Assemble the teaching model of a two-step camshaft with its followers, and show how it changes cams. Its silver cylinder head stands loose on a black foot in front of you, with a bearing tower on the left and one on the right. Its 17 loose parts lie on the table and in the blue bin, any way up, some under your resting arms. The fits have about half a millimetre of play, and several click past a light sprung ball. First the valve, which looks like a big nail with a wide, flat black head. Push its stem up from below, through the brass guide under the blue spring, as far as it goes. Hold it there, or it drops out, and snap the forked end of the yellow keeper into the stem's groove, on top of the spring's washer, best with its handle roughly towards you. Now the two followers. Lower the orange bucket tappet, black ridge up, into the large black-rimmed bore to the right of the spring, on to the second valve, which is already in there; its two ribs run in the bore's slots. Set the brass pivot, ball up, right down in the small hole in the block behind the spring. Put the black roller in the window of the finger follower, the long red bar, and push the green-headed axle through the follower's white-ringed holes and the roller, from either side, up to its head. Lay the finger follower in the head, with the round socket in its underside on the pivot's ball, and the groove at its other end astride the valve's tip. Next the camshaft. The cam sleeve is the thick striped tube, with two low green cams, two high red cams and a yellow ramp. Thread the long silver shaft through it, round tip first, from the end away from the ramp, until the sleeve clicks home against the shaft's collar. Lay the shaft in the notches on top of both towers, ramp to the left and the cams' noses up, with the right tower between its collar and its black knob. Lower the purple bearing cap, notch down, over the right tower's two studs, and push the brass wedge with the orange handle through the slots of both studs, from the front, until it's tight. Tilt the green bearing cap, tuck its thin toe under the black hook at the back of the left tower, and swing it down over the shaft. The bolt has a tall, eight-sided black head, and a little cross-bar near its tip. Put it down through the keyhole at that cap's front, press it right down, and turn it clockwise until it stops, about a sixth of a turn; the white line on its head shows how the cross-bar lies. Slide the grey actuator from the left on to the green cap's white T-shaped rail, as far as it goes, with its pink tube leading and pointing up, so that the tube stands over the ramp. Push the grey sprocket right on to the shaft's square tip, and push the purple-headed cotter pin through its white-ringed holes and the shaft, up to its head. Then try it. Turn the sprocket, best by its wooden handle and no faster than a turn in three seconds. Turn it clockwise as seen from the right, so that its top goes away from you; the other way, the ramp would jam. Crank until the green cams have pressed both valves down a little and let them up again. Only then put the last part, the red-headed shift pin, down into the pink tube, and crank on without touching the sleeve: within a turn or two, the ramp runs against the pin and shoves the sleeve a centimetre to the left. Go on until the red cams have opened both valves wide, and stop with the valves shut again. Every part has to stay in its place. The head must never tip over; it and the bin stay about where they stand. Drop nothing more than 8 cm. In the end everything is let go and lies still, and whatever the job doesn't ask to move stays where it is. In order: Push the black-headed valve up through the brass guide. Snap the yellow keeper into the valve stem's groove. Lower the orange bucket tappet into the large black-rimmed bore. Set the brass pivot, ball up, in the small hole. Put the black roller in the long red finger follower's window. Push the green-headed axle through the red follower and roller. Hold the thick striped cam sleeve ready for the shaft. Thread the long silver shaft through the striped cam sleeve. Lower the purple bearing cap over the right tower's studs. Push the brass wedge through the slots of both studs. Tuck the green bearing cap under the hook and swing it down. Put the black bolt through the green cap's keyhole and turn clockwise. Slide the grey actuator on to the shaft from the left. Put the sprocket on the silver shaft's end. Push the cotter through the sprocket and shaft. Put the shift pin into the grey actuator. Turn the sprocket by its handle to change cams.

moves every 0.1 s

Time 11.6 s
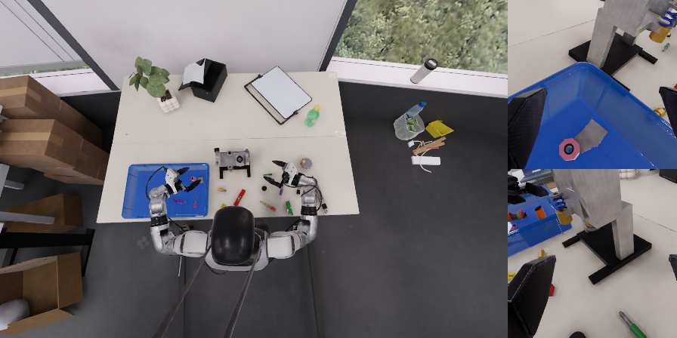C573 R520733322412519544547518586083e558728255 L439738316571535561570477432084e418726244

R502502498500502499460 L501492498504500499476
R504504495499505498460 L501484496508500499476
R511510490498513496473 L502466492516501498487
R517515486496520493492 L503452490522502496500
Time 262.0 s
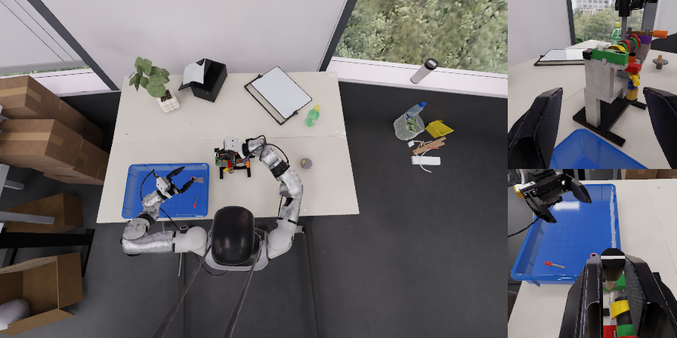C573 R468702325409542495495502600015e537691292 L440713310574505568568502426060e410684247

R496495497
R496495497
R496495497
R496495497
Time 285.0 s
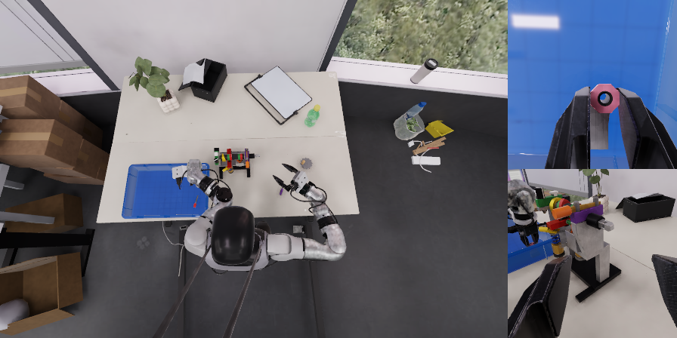C573 R528715316422507562563502578059e573699242 L431758316476597498490499599019e473716285

L500502498500499500490
L500502498500499500490
L500502498499499499490
L500497498
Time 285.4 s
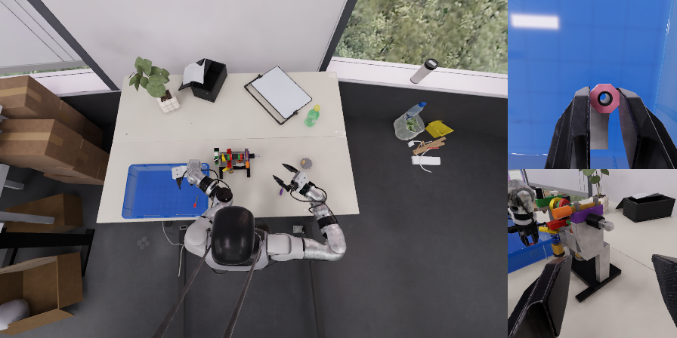C573 R528715316422507562563502578059e573699242 L431758316476597498489499599019e474715285

L500492498
L500483499
L500475501
L499482501
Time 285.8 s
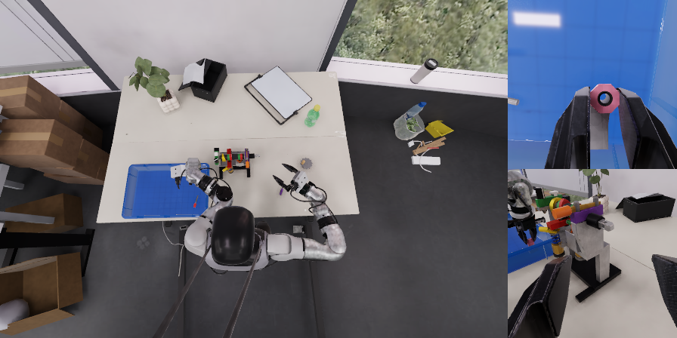C573 R528715316422507562563502578059e573699242 L431754316477597497489500599019e474713286

L499491500e503490503
L499496501e502493502
L499497501
hold
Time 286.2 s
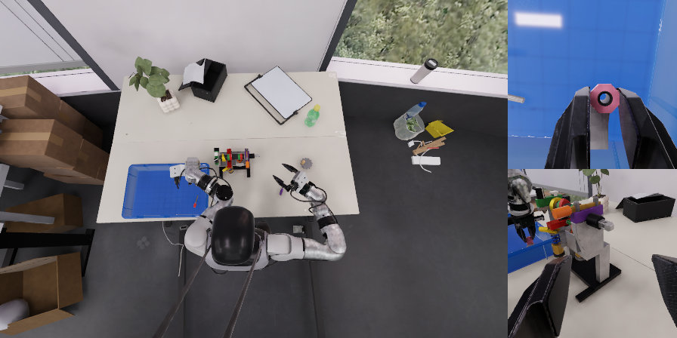C573 R528715316422507562563502578059e573699242 L431752316476597497489501599019e474711287

L500498502
L500498502
L500498502
L500498502
hold
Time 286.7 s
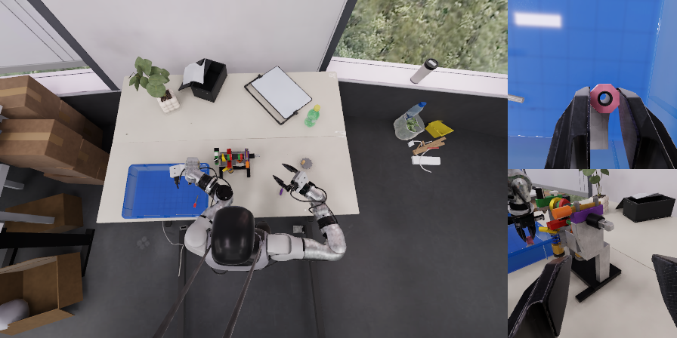C573 R528715316422507562563502578059e573699242 L431752316476597497489500599019e474711287

hold
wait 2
L495489504504502503490
L489479507508503505490
L479461513515504508490
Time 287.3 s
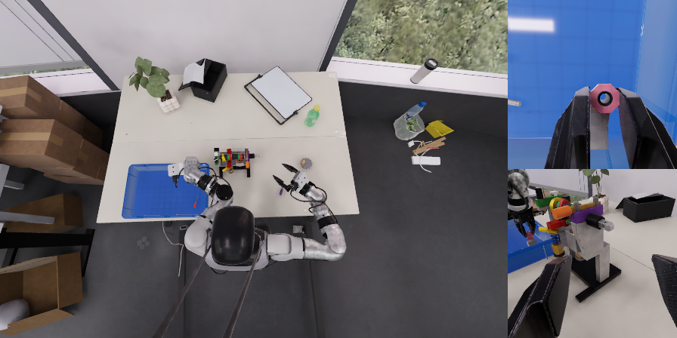C573 R528715316422507562563502578059e573699242 L429747318473596504491493599019e474710288

L473448518520505510490
L471439526524508513490
L472438530525509515490
L477435536526512517490
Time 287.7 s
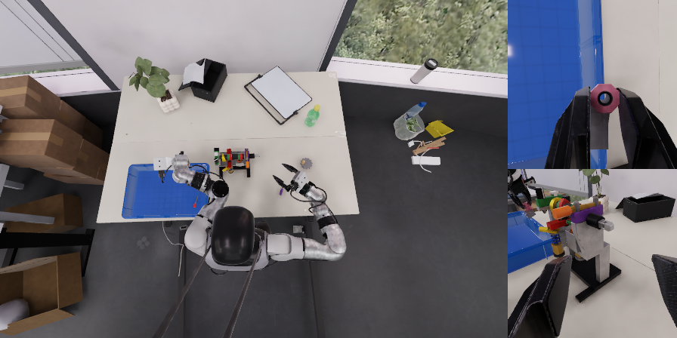C573 R528715316422507562563502578059e573699242 L418727326459586531501466594019e469705291

L480433537526513518490
L484430536526514519490
L488428535525515520490
L495427533524517521490
